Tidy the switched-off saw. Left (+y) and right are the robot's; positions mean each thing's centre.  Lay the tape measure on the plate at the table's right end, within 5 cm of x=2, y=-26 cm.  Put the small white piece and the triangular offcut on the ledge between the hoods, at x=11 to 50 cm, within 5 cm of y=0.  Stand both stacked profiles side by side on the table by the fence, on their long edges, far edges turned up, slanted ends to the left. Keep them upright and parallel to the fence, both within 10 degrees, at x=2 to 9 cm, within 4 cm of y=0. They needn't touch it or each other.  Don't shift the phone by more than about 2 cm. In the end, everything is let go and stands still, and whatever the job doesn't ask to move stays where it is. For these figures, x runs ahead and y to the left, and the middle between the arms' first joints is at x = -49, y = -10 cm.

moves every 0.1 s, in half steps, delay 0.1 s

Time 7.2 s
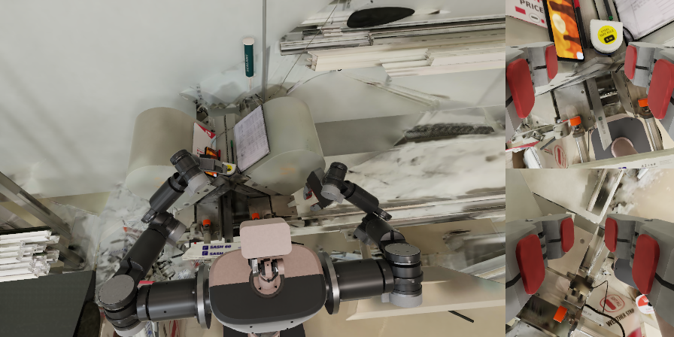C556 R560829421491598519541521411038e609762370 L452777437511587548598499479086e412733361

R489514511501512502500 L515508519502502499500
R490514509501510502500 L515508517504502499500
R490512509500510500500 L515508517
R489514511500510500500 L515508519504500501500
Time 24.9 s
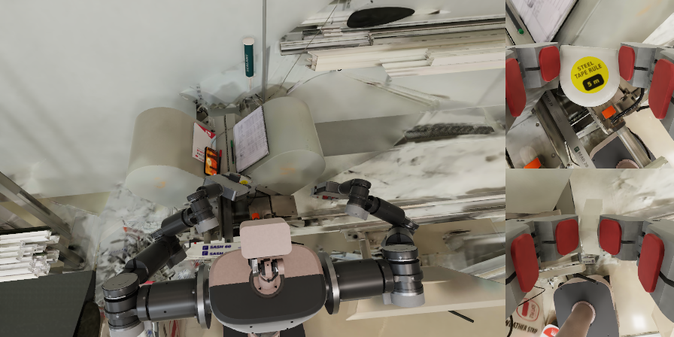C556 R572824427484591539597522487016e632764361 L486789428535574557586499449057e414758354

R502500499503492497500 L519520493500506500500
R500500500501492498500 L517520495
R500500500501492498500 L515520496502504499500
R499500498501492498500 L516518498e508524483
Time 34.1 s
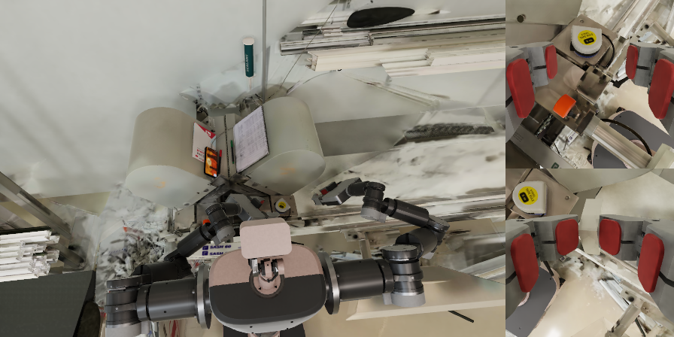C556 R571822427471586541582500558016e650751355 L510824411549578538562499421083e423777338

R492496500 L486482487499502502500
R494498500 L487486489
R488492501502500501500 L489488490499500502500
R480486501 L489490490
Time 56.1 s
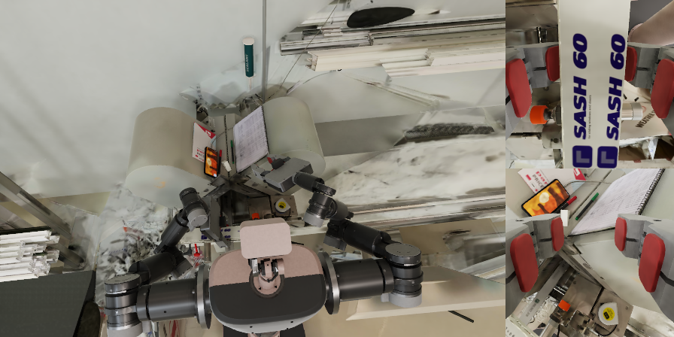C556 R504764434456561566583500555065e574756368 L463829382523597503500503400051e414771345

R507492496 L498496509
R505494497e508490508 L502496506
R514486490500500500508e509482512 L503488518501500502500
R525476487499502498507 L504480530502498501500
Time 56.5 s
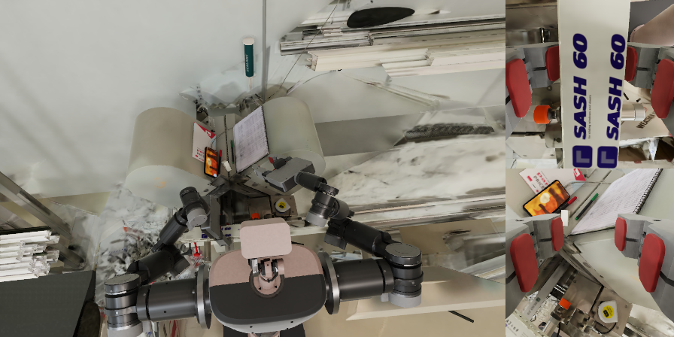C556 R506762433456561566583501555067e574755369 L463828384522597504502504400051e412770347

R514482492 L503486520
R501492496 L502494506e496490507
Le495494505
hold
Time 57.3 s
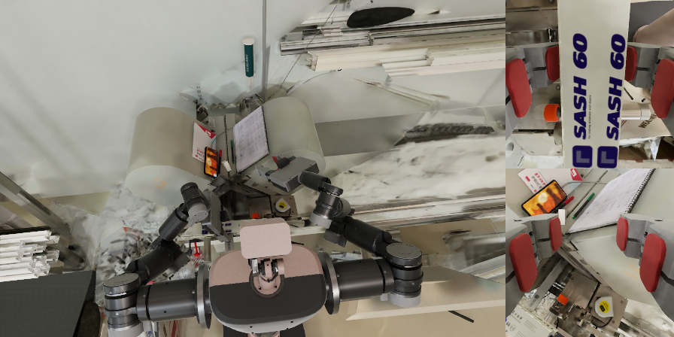C556 R509760431457561566584500554070e574752370 L463826387522597505502505400051e412767349

hold
hold
hold
hold
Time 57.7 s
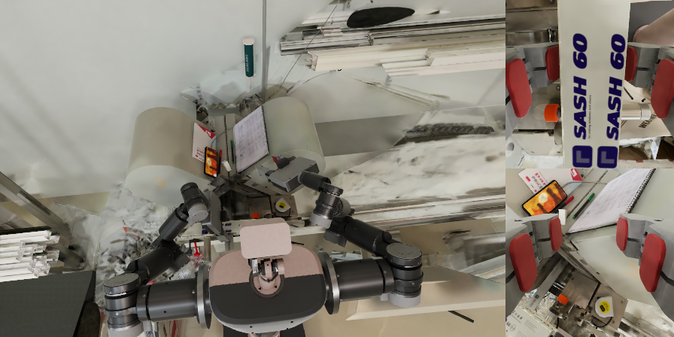C556 R509760431457561566584500555070e574752370 L463826387522597505502505400051e412767349

hold
hold
hold
hold
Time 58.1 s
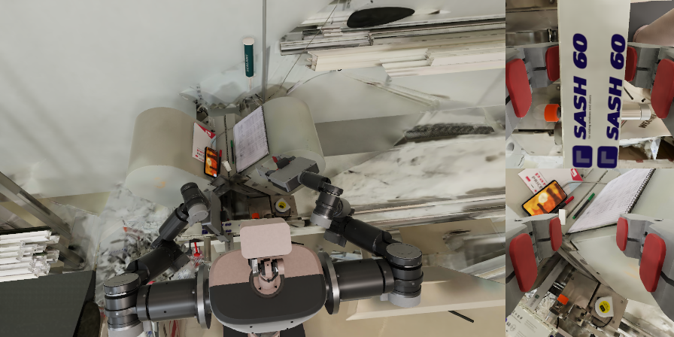C556 R509760431457561566584500555070e574752370 L463826387522597505502505400051e412767349

hold
hold
hold
hold
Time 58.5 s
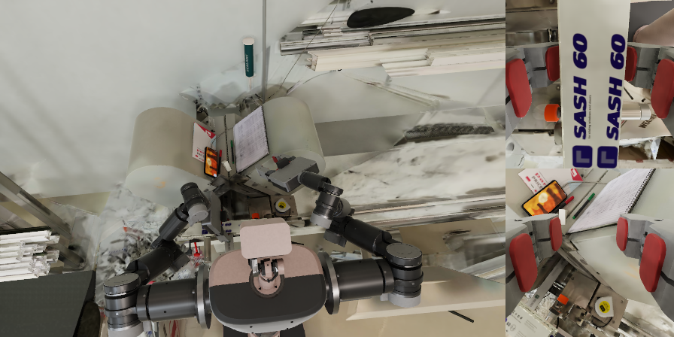C556 R509760431457561566584500555070e574752370 L463826387522597505502505400051e412767349

hold
hold
hold
hold
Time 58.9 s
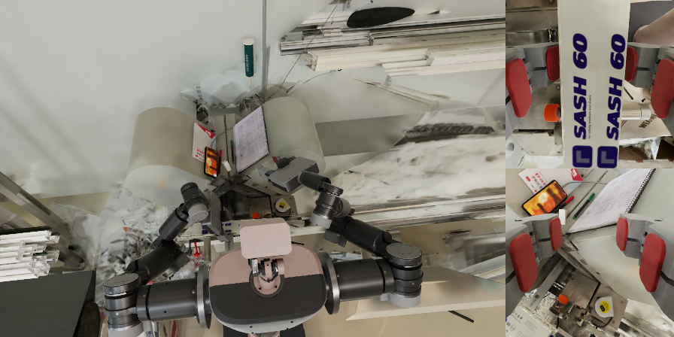C556 R509760431457561566584500555070e574752370 L463826387522597505502505400051e412767349

hold
hold
hold
hold
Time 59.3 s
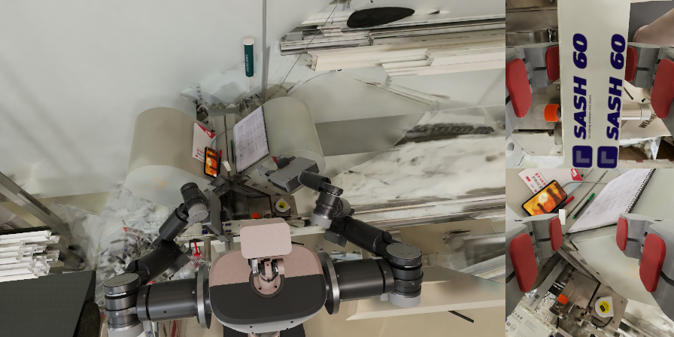C556 R509760431457561566584500555070e574752370 L463826387522597505502505400051e412767349

hold
hold
hold
hold
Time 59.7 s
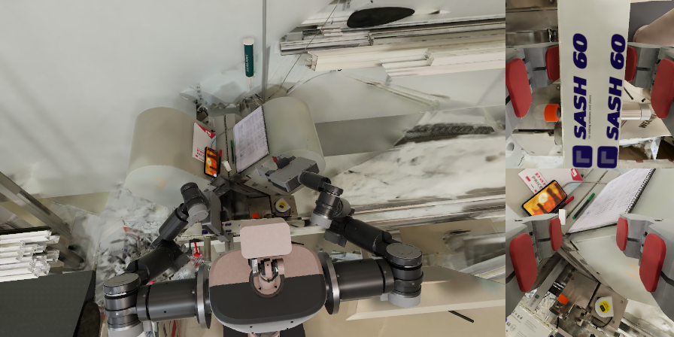C556 R509760431457561566584500555070e574752370 L463826387522597505502505400051e412767349

hold
hold
hold
hold
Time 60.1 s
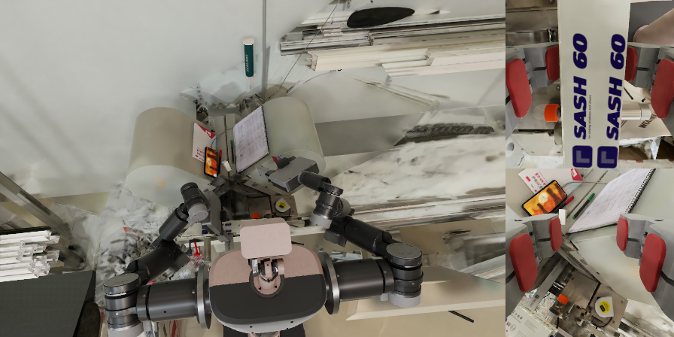C556 R509760431457561566584500555070e574752370 L463826387522597505502505400051e412767349

hold
hold
hold
hold
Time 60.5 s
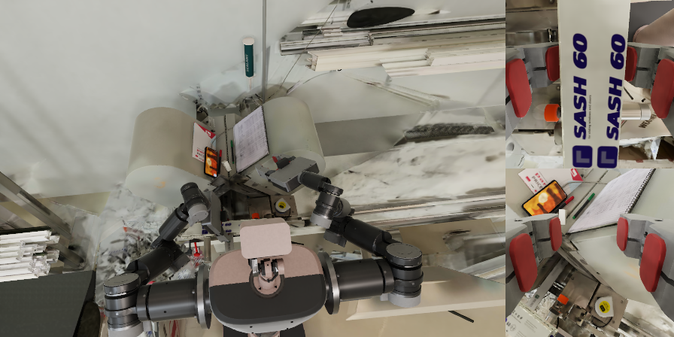C556 R509760431457561566584500555069e574752370 L463826387522597505502505400051e412767349

hold
hold
hold
hold
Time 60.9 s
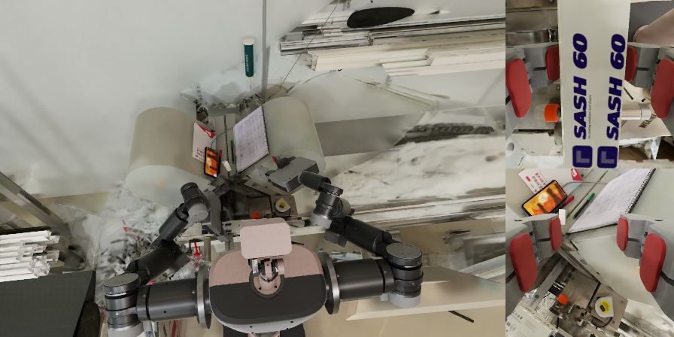C556 R509760431457561566584500555070e574752370 L463826387522597505502505400051e412767349

hold
hold
hold
hold
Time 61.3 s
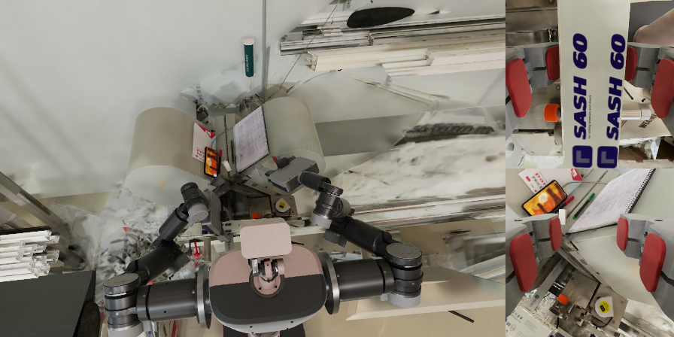C556 R509760431457561566584500555070e574752370 L463826387522597505502505400051e412767349

hold
hold
hold
hold
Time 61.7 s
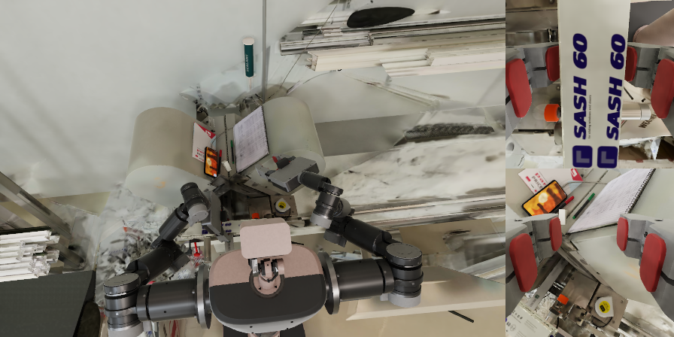C556 R509760431457561566584500555070e574752370 L463826387522597505502505400051e412767349

hold
hold
hold
hold
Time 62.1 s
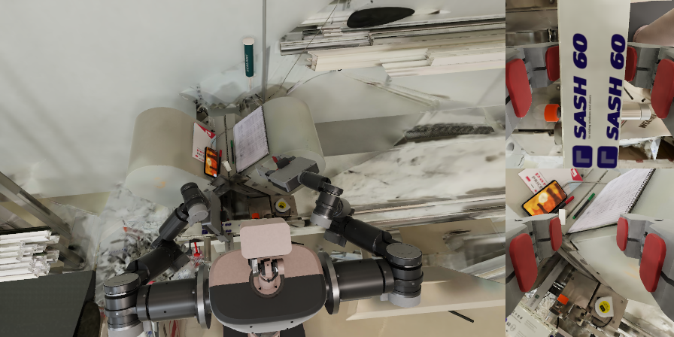C556 R509760431457561566584500555070e574752370 L463826387522597505502505400051e412767349

hold
hold
hold
hold
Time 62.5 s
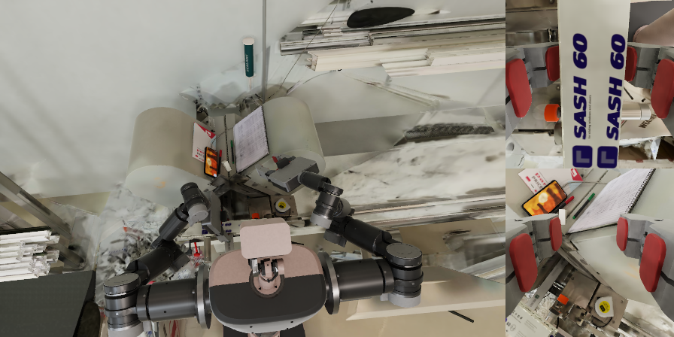C556 R509760431457561566584500555070e574752370 L463826387522597505502505400051e412767349

hold
hold
hold
hold
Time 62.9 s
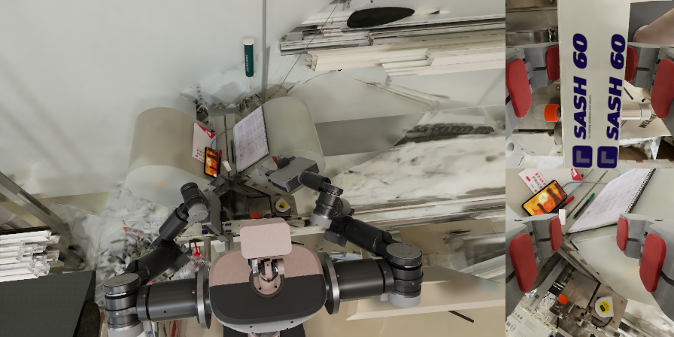C556 R509760431457561566584500555070e574752370 L463826387522597505502505400051e412767349

hold
L501504512502500501500
L504506524
L503506526504500501500
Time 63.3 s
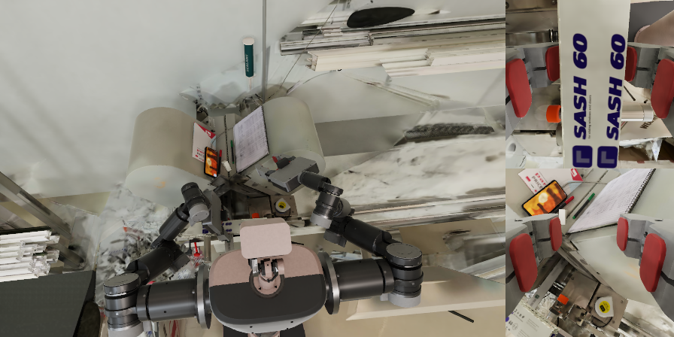C556 R509760431457561566584500555070e574752370 L464826389522597506502506400051e412766349

L501506527506498500500
L505506526504498501500
L503506526504500501500
L503506526504500501500e489492507
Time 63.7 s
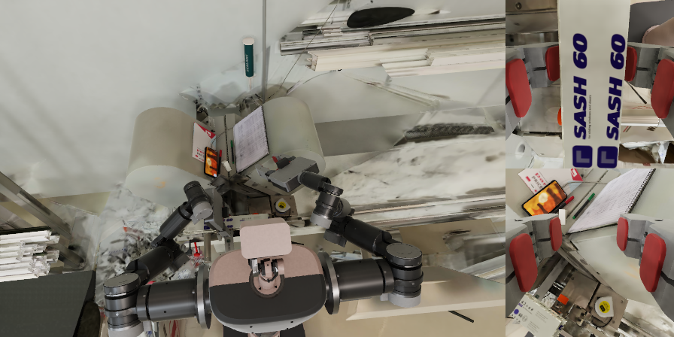C556 R509760431457561566584500555070e574752370 L465828395521597510503509400051e412765350

L504504524504498501500e489492507
L500506523505498503500
L500506525506500500500
L501506527504500501500
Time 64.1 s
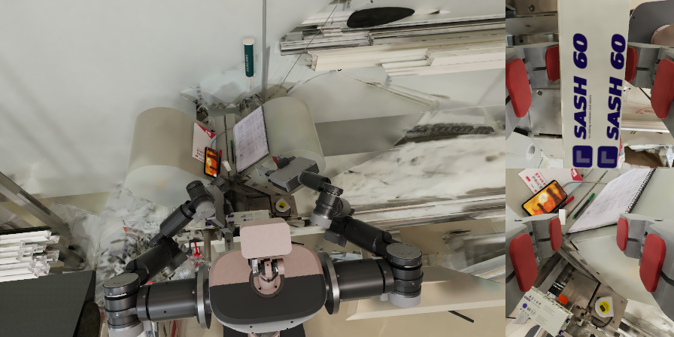C556 R509760431457561566584500555070e574752370 L466829400521597514504513401051e411764351

L503506526504498501500
L503506526504498501500
L503506526504500501500
L501506527507500502500
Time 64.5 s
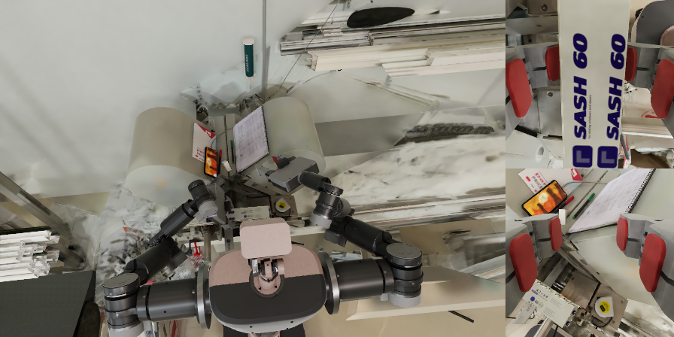C556 R509760431457561566584500555070e574752370 L466830406520596517504517401051e410763352

L502504524
L502506522504498501500
L502508524506498500500
L503510526508500500500
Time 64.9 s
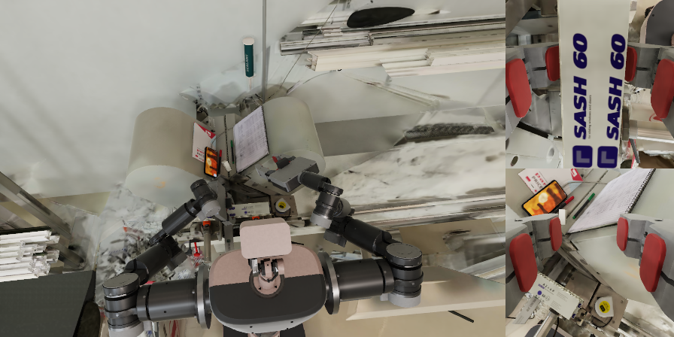C556 R509760431457561566584500555070e574752370 L467831412519596522505521402051e411763352

L502510524507500502500
L503508526507498502500
L503508526508500500500
L502510524506500500500
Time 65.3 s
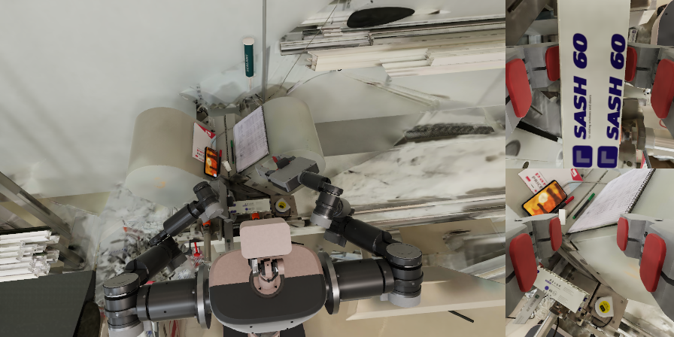C556 R509760431457561566584500555070e574752370 L468833417518594527505527404051e411764351

L501508520504498501500e512508493
L500512516511500501500e509528481
L504520515517500502500
L502524516517500502500
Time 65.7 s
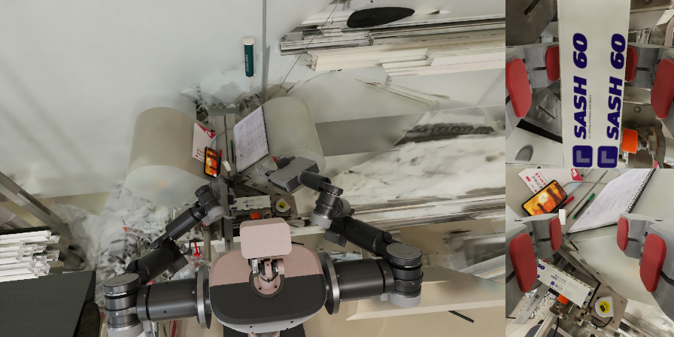C556 R509760431457561566584500555070e574752370 L468835423518592535505534406051e412768349

L499524511515500502500
L499524511519500503500e506552453
L500528508521500503500e511560439
L500524508519500501500
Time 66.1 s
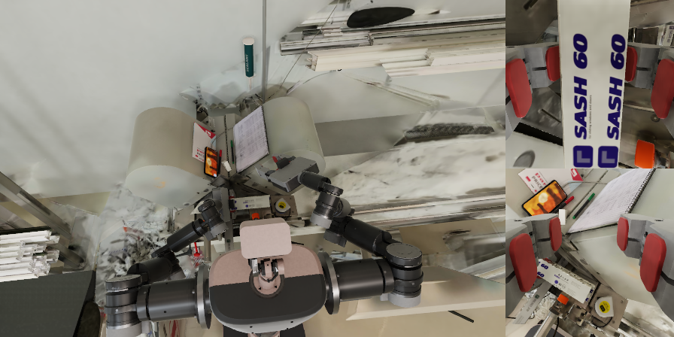C556 R509760431457561566584500555070e574752370 L468840426516586548504548412051e411777340

L503524503521500501500
L498522507528500503500e494552423
L498518507532500504500e499554409
L501518504534500503500
